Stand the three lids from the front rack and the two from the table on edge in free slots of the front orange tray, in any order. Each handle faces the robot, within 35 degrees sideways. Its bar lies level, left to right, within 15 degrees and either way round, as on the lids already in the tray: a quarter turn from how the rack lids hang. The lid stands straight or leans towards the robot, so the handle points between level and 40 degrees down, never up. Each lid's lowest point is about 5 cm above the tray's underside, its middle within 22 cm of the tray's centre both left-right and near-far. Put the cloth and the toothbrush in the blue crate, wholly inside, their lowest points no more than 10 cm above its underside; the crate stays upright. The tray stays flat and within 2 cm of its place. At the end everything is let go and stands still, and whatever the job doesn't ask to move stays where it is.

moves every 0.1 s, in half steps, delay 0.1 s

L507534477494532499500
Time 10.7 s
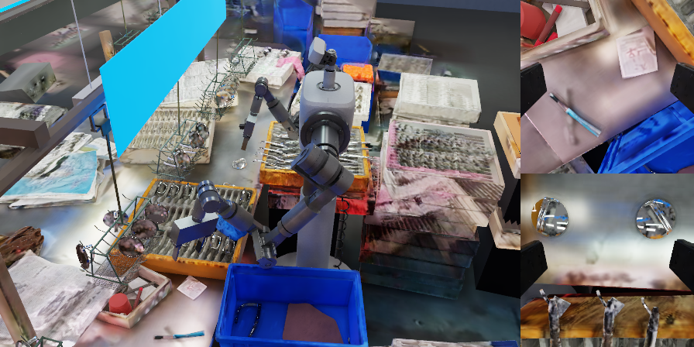C535 R481809766475597502516502599094e547793772 L431804559471596502574522563094e502788563

L509564452488564498500
L517584433483578496500
L516590431483586496500
L512586428483586494500
L508578426483584496500
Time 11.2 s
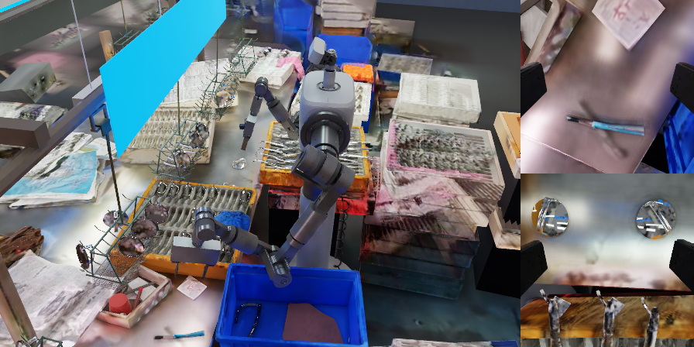C535 R481809766475597502516502599094e547793772 L435823546477597507597523501094e512793540

L499568423483586496488
L493560422485590494488
L482550418485592492482
L476544417485592492486
L472536417487590494483
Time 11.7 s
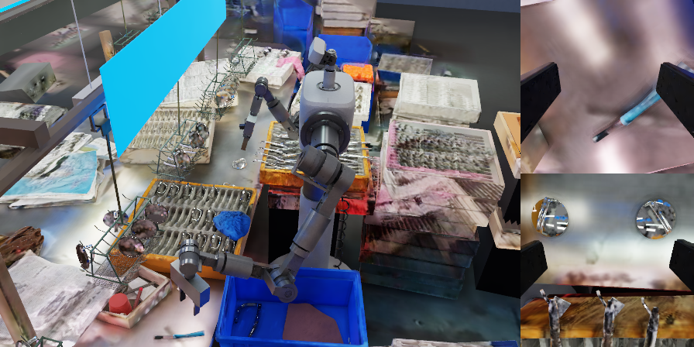C535 R481809766475597502516502599094e547793772 L435841526491599508564511424070e514788515

L471532421487586494487
L473524435487570494488
L476518447489558495491
L484508474496532499500
L491498493
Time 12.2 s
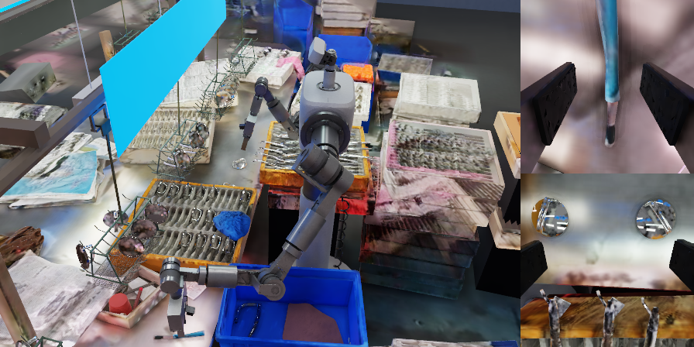C535 R481809766475597502516502599094e547793772 L430849508501600500503500400047e505779504

L494496501
L494498501
L494498503
L496498503
L496498501
L496498501
L496498501
L496498501
L496498501
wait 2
L490524503500494502500
L483550506500488502500
L489552506500492500500
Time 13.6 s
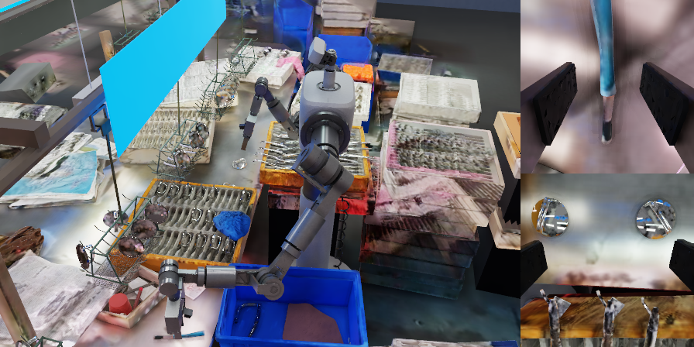C535 R481809766475597502516502599094e547793772 L427851508500600500505500400047e504779505

L497544505
L500524502500498500460
L500506500500498500460
L500500500500500500472
L500500500500500500484
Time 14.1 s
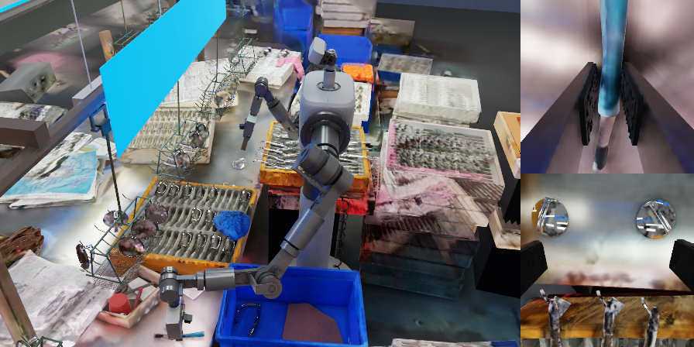C535 R481809766475597502516502599094e547793772 L427859509500600500508500400016e504780508

L500500500500500500484
L500500500500500500484
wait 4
L502458502
L504414501502500500490
L525392507510500503490
L544386514517500504490
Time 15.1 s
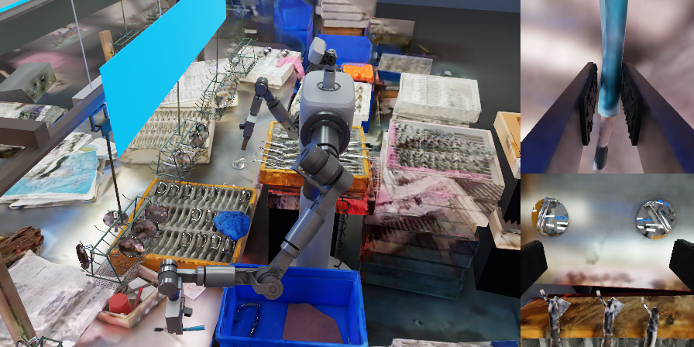C535 R481809766475597502516502599094e547793772 L428850509501600501507501400016e504779506

L560408512516498502490
L562426513512494502490
L583444516506484501490
L600456518504474501490
L620474517498468500490
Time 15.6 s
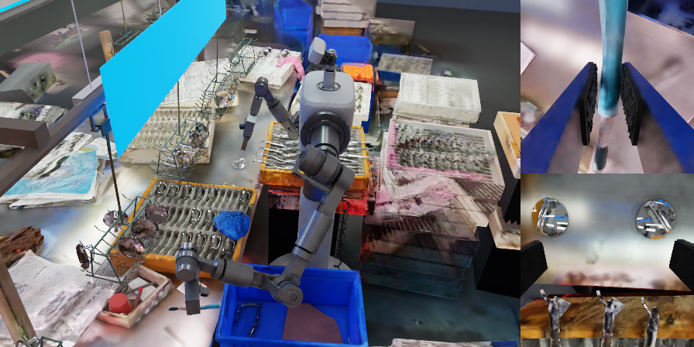C535 R481809766475597502516502599094e547793772 L445825514496599513517513402016e517780498

L630486518494462499490
L632500520493460495490
L632512520491458493490
L620528521493458493490
L610542523495460491490
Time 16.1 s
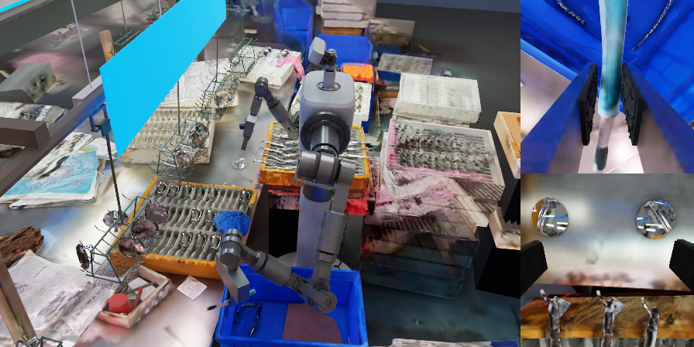C535 R481809766475597502516502599094e547793772 L478824519495600505551507414016e543787500

L594560523498460486490
L580574523500462484490
L566592525501464482490
L558606526505466479490e551512543
L550608525505468479490e538510539
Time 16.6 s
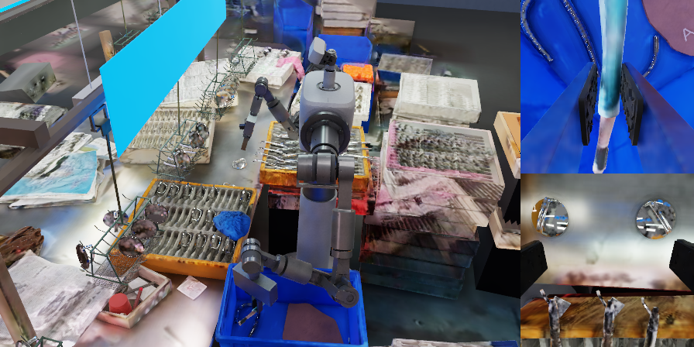C535 R481809766475597502516502599094e547793772 L498840525506600503577498436016e562792511

L544606522505470481490
L533596518504480487490
L526586512501490492490
L519574507
L515564504
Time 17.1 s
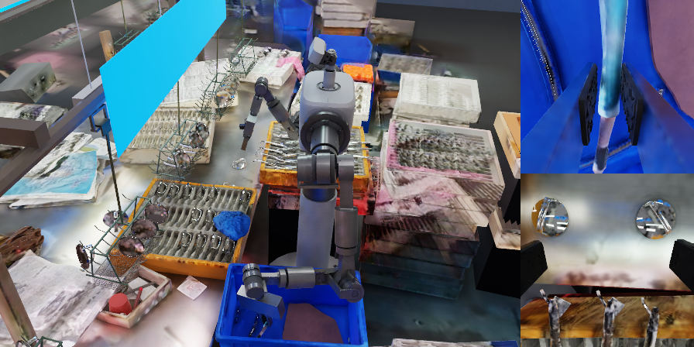C535 R481809766475597502516502599094e547793772 L508868530518598509588488454016e570794520

L506534501500500500524
L502510502500500500524
L500502502502500500516
hold
hold
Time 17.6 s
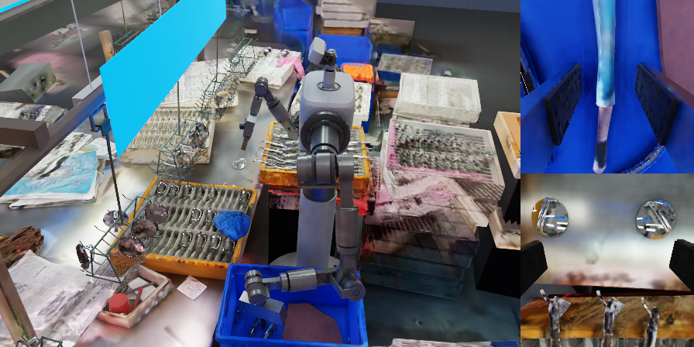C535 R481809766475597502516502599094e547793772 L510875530519598510588487454039e571795522

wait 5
L492456501500498502500
L482414501500496502500
L463400525509484509500
L448398550518472514500
L445400564523468517500
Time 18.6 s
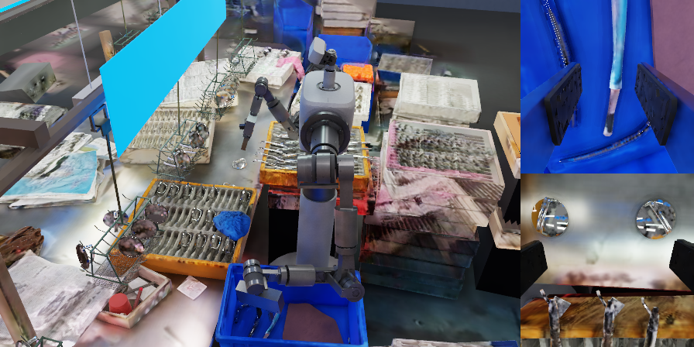C535 R481809766475597502516502599094e547793772 L504858534514598516592493462039e568795522

L441402569523466517500
L441412579524470515500
L439418585522474515500
L442428591520478511500
L443436597519484507500
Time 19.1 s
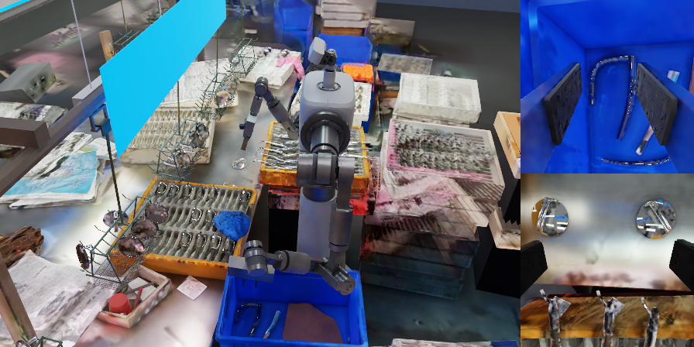C535 R481809766475597502516502599094e547793772 L489834554493593536599512489039e559799536

L446446605517490506500
L449456608515494504500e446504558
L457466611510494501500e452500559
L464472614506494497500
L471480623499492494517
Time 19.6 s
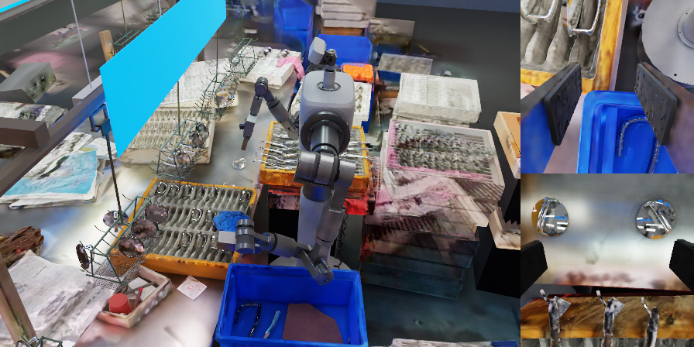C535 R481809766475597502516502599094e547793772 L476822582487588547599515500039e546800554

L476488629495492493517
L484494632491492491518
L491498633488490490514
L495500634486490490519e474480574
L496502632484492488515e467476565
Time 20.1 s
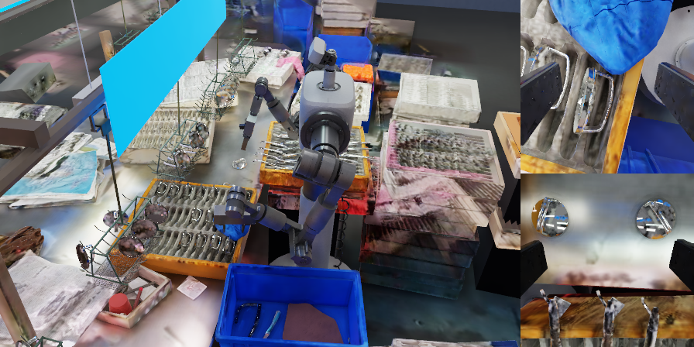C535 R481809766475597502516502599094e547793772 L472821616491592539599506508075e538797577

L497504609486494490513
L497500591489494493509
L499500549493496497500e480490519
L500498516e487502492
L499502496
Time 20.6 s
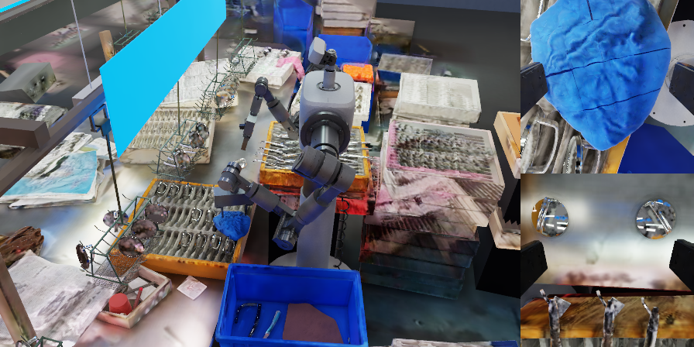C535 R481809766475597502516502599094e547793772 L471822637495595530599501514093e532792590

hold
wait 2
L493528507502500500500
L488556514
L494558515e502514469
L496550515e493514465
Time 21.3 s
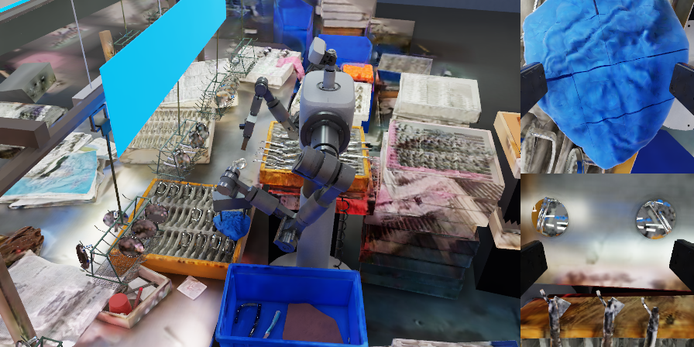C535 R481809766475597502516502599094e547793772 L470829639495595530599500514093e533793587

L497538508
L499528506
L501514504500500498460
L502504500500500498460e492502489
L502502498500500498460e494504489
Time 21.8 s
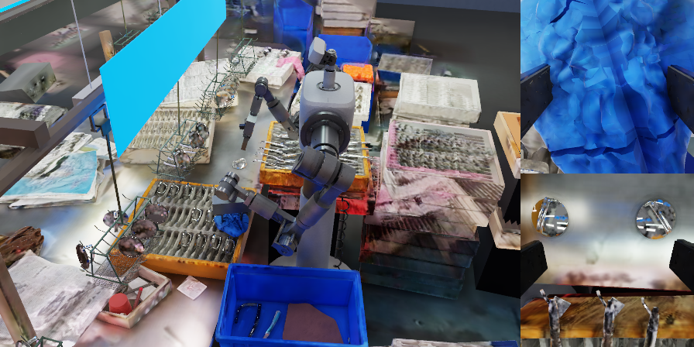C535 R481809766475597502516502599094e547793772 L469835642495595531599501513065e533795583

L500502498500500500460
L502502498500500500460
L502502498500500500460
L500500498500500500460
L502502498500500500460
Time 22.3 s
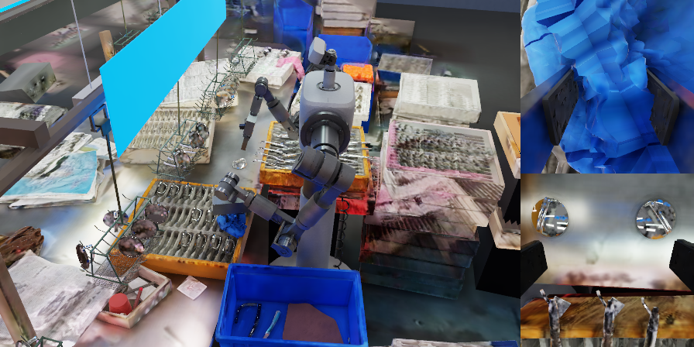C535 R481809766475597502516502599094e547793772 L469835642495595532599501513040e532795582

hold
hold
hold
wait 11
L500458500
L500414500
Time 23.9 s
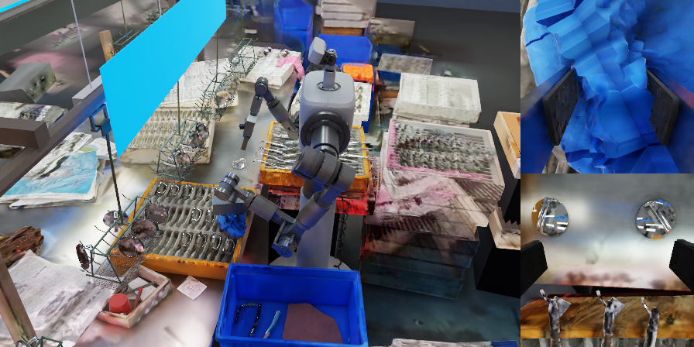C535 R481809766475597502516502599094e547793772 L469834641496595531599500513040e532795581

L507400491508502501490
L516404482519504503490e475502477
L537422458541508506490e523526434
L552436438558512508490
L559456429555512506490
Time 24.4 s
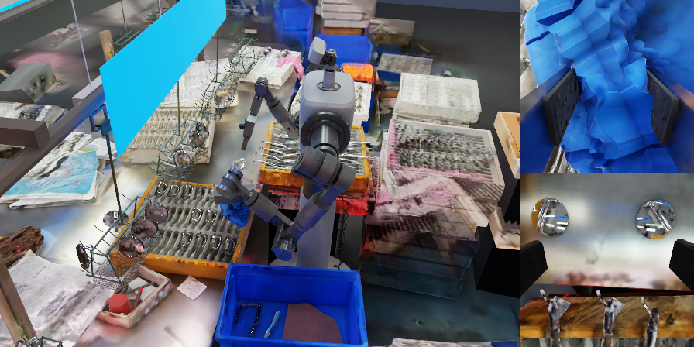C535 R481809766475597502516502599094e547793772 L475811635495585552600501508040e531796576

L553466434549510507490
L546476427539506505490
L543482417529506502490
L537488402518504501490
L531494391510500501490
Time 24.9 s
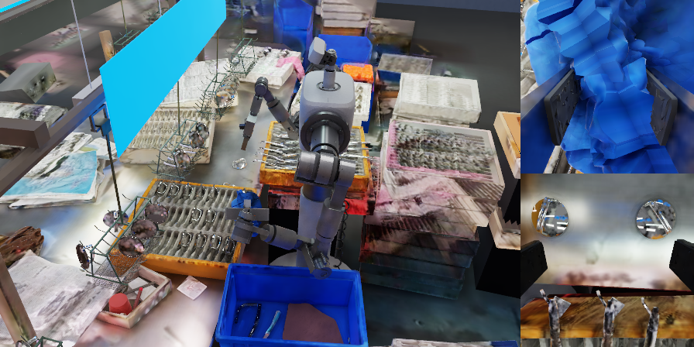C535 R481809766475597502516502599094e547793772 L487802615497560580600504501039e551800558

L526500381500498500490
L523504378494496499490
L518508374488494498490
L516512372484494498490e515486403
L517518374479496497490e516482403
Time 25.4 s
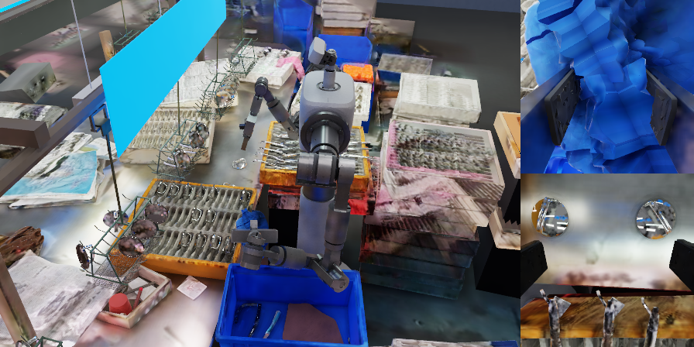C535 R481809766475597502516502599094e547793772 L493803587495561579600504503039e556800540

L521524376475496493490
L528530385473498494490
L533536394473500492490
L541544405472500488490
L546550413470502488490
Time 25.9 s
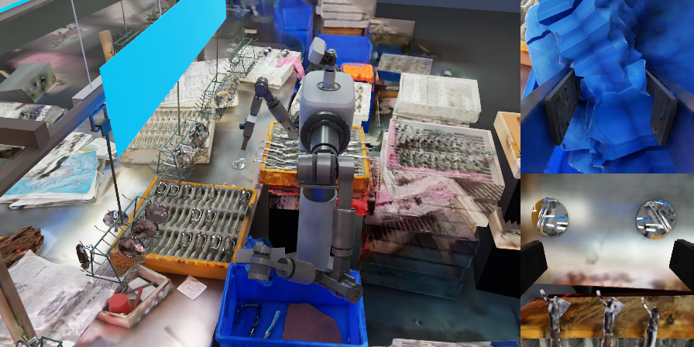C535 R481809766475597502516502599094e547793772 L500810554498579561600499505039e562794516

L554558426470506486490e547468445
L559562435469508484490e546468451
L567572446467510480490
L572578453465512479490
L579584458462514477490
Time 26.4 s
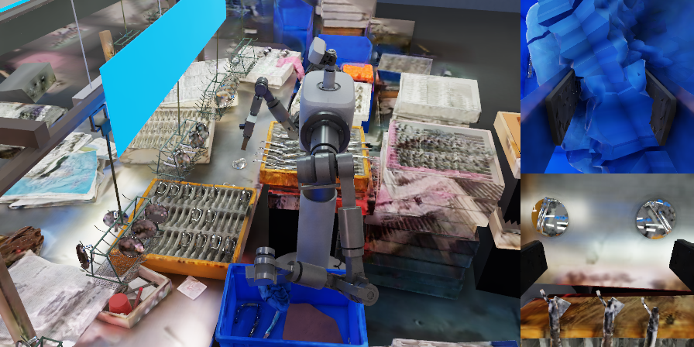C535 R481809766475597502516502599094e547793772 L515827537514593535599485501038e573787505

L583588460462514475490
L580584464467514478490
L574578467469512482490
L571570476480508489490
L566564485491504493490
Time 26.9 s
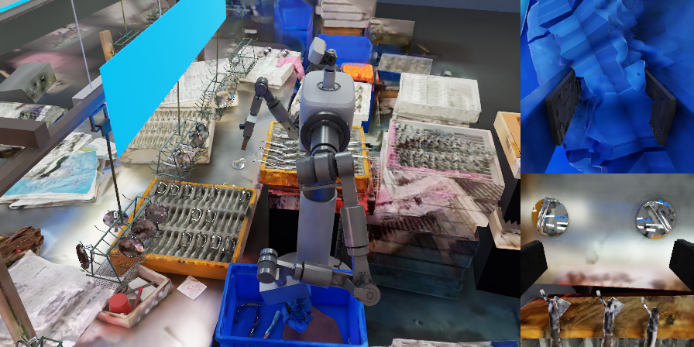C535 R481809766475597502516502599094e547793772 L535849527533594504594467497038e582783503

L561554489495502497490
L553544492
L532524496500500498540
L512506500500500498540
L500500500500500500534
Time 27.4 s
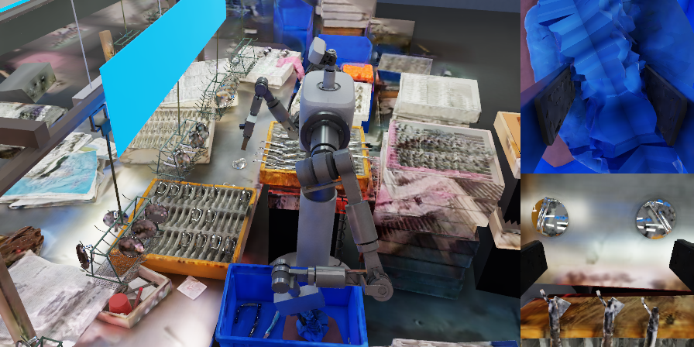C535 R481809766475597502516502599094e547793772 L548860525536593500593464497058e593779504

L500500500500500500510
hold
hold
hold
hold
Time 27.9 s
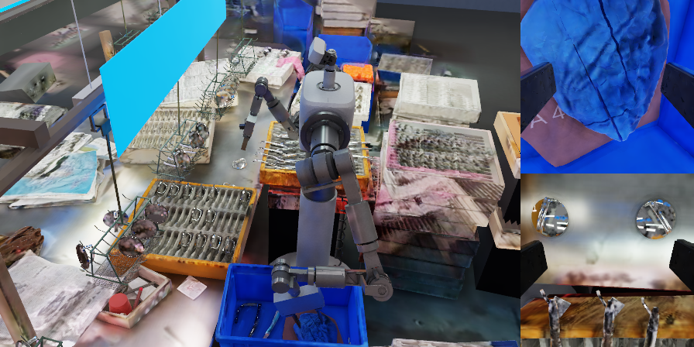C535 R481809766475597502516502599094e547793772 L548860525536593500593464497079e593779504

hold
hold
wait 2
L478462499
L458422500
L433416514505506509500
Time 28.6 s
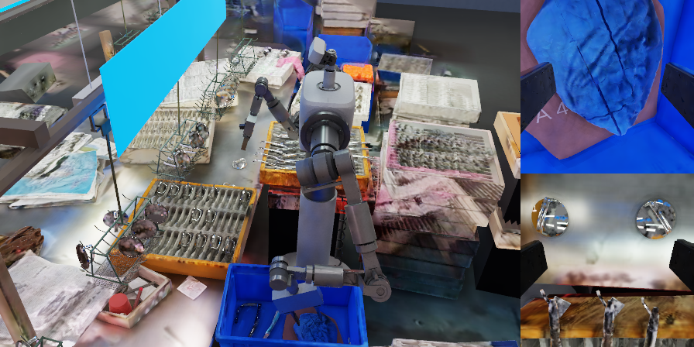C535 R481809766475597502516502599094e547793772 L545854525537593500593463497079e590780503

L419424528510512517500
L408442549518520528500
L398458565525528537500
L397464569528530538500
L395462569526528539500
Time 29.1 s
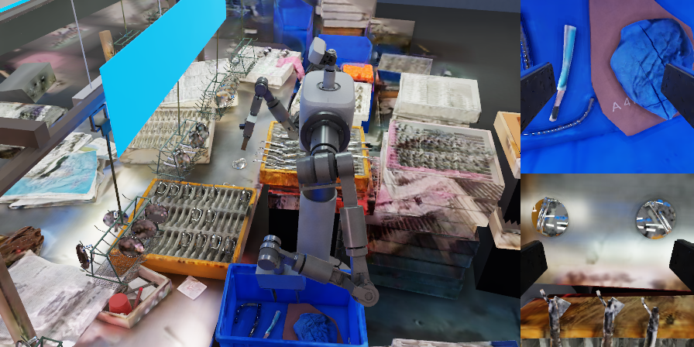C535 R481809766475597502516502599094e547793772 L522838537516598511596487476079e578784502

L397462571526526539500
L397462573526526539500
L400460575521524537500
L402460577519522538500
L404458578520518540500
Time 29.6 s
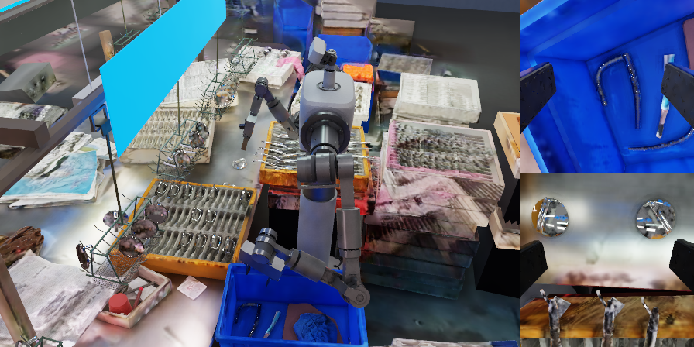C535 R481809766475597502516502599094e547793772 L495828556486594533585528455079e571788505

L408458580518514540500
L411458583516510538500
L413456585513506536500
L415454587512502539500
L419454586512500539500e500520559
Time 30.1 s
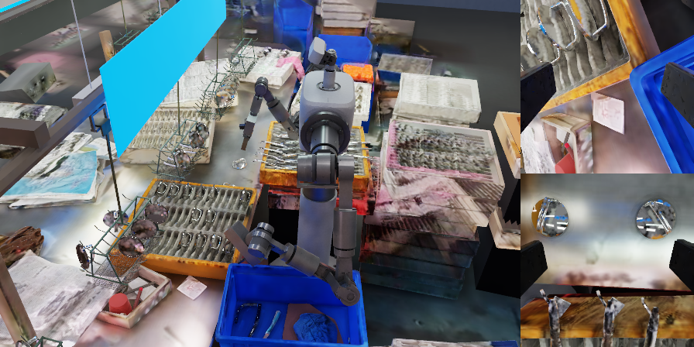C535 R481809766475597502516502599094e547793772 L471817578459578548563562454079e567794516

L424452590510496539500
L426450591506494540500
L430444593500498542500
L434438592494500545500
L444430589484502547500
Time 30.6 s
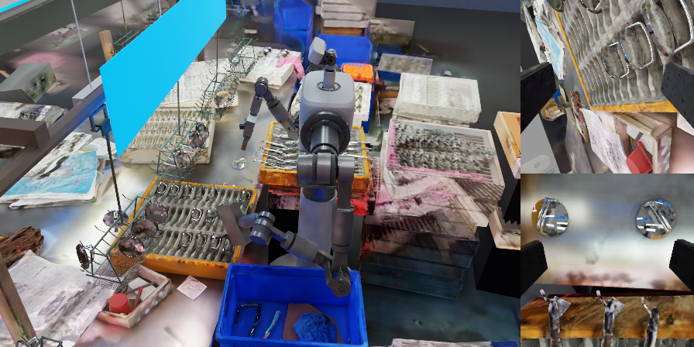C535 R481809766475597502516502599094e547793772 L451804601432554550535583457079e568799535

L452426586479506549500
L461420580471510553486
L470420575463510552486
L480412572453512553484e471506549
L488404570445514556488
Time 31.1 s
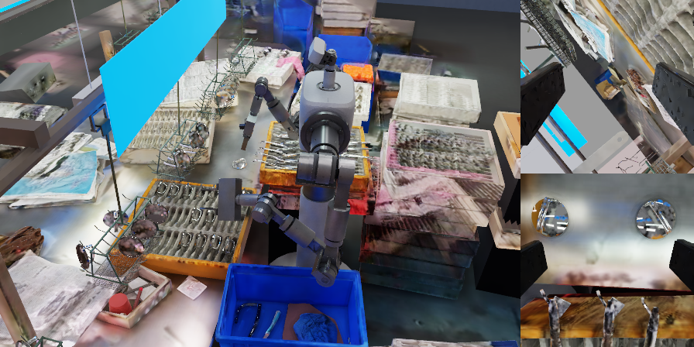C535 R481809766475597502516502599094e547793772 L441785623416531545492574433062e562801549

L492398572442514559485
L494394572436516564489
L495408561445514554490
L495426549456510543493
L498460527477506523500
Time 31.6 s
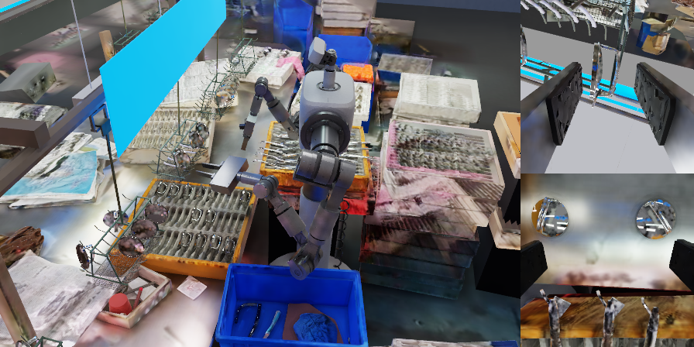C535 R481809766475597502516502599094e547793772 L439760640412509546456517412037e547802554

L499488506495502507500
Le507500505
Le507500507
hold
hold
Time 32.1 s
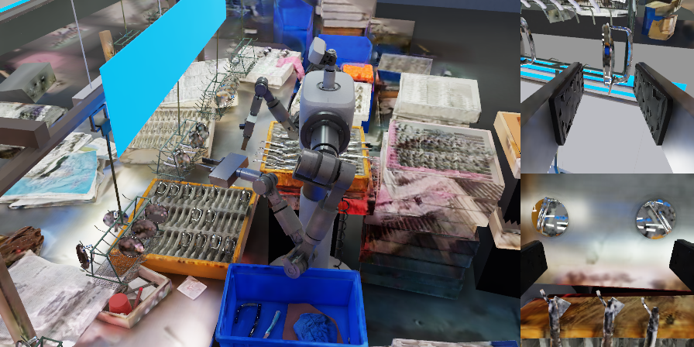C535 R481809766475597502516502599094e547793772 L438757642412506547453508412036e542802555

hold
L475500512502500500500
L453502523504502501500
L445498526505502503494
L447500524503500504494
L455500523
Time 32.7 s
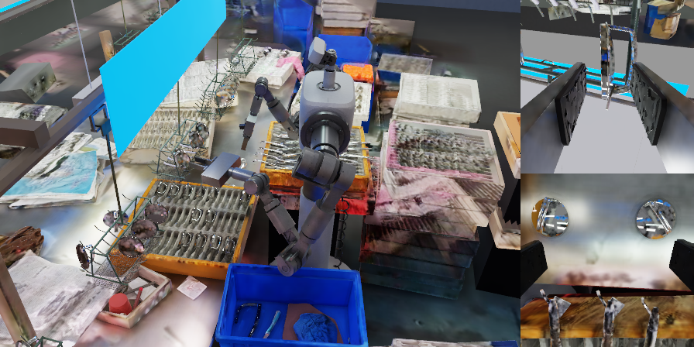C535 R481809766475597502516502599094e547793772 L431758646412505548452509412032e537801556

L463498521
L479498511502500500469
L494498503502500500469
L500500500500500500487
L500500500500500500487
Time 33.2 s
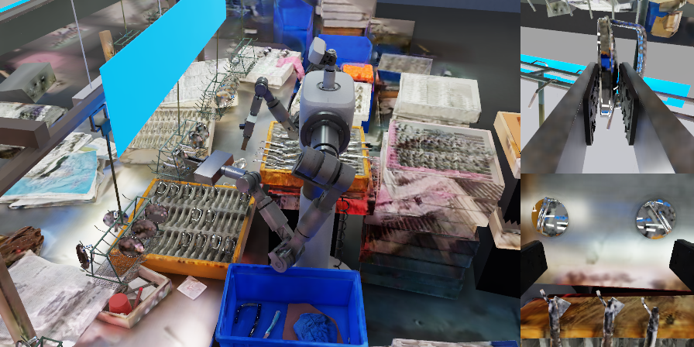C535 R481809766475597502516502599094e547793772 L423757650412503548453510413013e530800560

L500500500500500500487
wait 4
L510490499477500495490
L522482497454498490490
L529468502460492491490
L531458506473486494490
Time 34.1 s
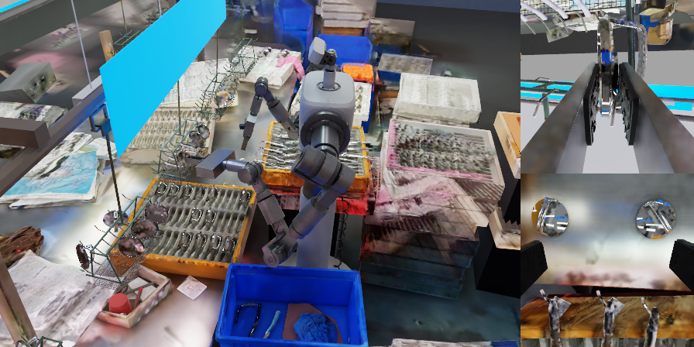C535 R481809766475597502516502599094e547793772 L426755649412517544454494411013e525798566

L536468501481482497490
L544482494486478500490
L549512473486470500490
L550536455488464500490e547504522
L505542433517464494490e519508489
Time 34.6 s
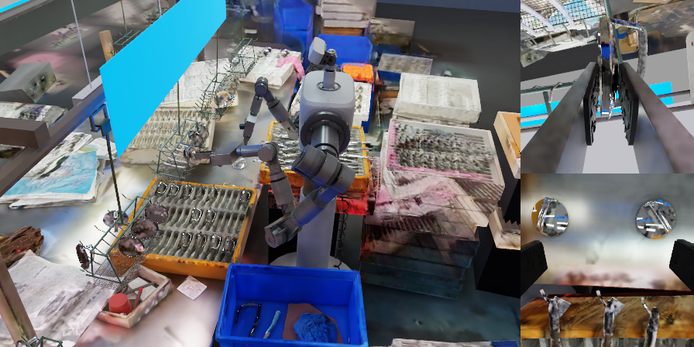C535 R481809766475597502516502599094e547793772 L437752645405524520474479406013e529794585

L454538420545466490490
L419548427555472474490
L403558441559478463490
L396558448561480459490e415476498
L397560454561480457490e399472486
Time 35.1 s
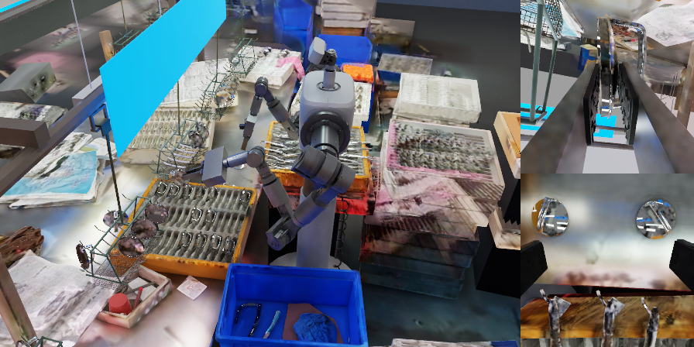C535 R481809766475597502516502599094e547793772 L421766628409541508502524403013e527793585

L395562460557472458490
L401570470552466456490
L409578483546458455490e414446522
L414584490540452454490e403438514
L415590498533446451490
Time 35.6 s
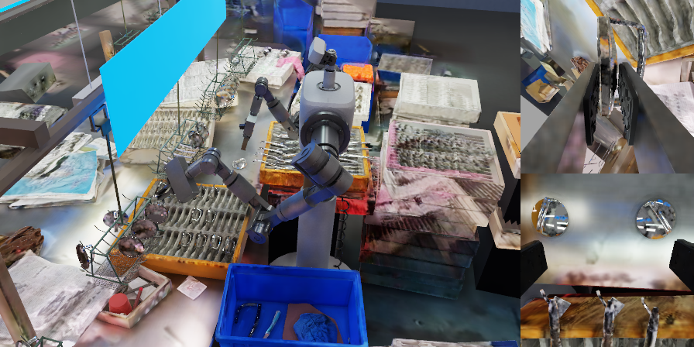C535 R481809766475597502516502599094e547793772 L395786619430571509548556433013e504780589

L418594506529440447490
L427596512525444452490e383388504
L431596510524448456490e375374475
L454586501512470474490
L474566502505492491490
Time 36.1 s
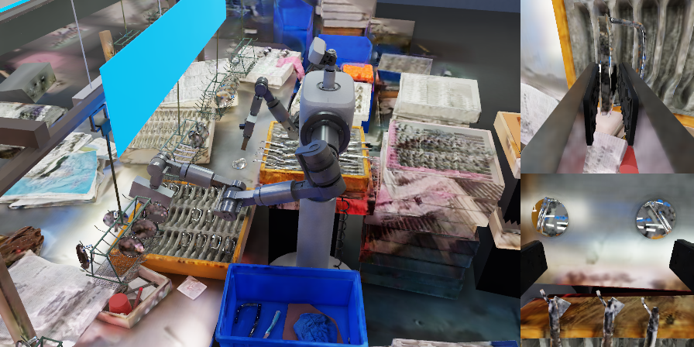C535 R481809766475597502516502599094e547793772 L376813620464593502591536482013e477756591

L494544501
L498512498
hold
hold
hold
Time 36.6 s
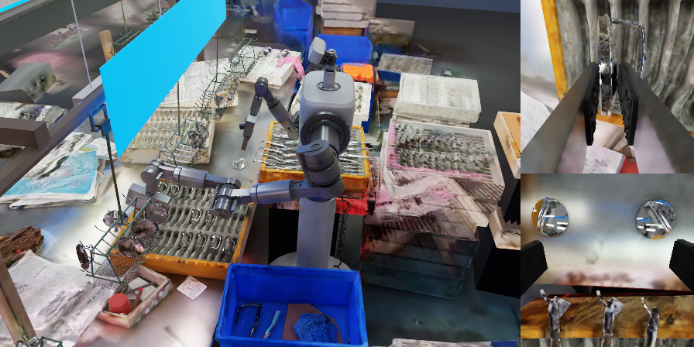C535 R481809766475597502516502599094e547793772 L374821620467594502593533484013e473751589

hold
L504516499498498502490
L508532499
L502536500
L492528501
L486522502
L486520500
